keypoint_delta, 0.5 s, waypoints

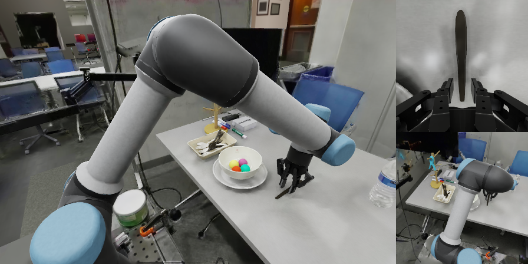R 299 544 533, -21 97 -13, 54 0 -84, 28. Camera 575, -3 49 87, 100 5 0

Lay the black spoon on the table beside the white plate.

R460411550511503492505502508
